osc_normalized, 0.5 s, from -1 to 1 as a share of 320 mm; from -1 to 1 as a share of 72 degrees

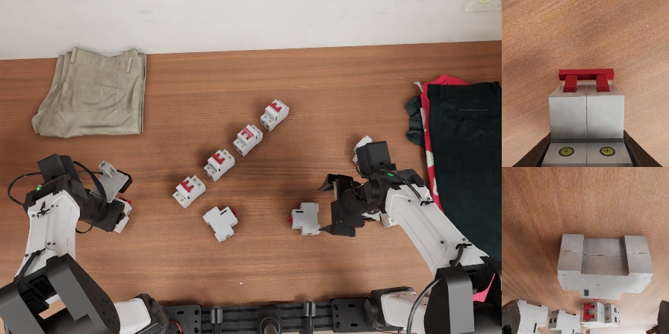R 233 -147 72, 6 49 -87, -100 5 -4, 90. L 248 350 64, 14 -8 -99, -42 -91 1, 36. Camera 28 24 904, 36 0 -93, -4 -100 -1

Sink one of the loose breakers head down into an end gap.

[0.000, 0.002, 0.000, 0.002, 0.001, 0.001, -0.96, -0.001, -0.001, -0.001, 0.000, 0.000, 0.000, 0.45]
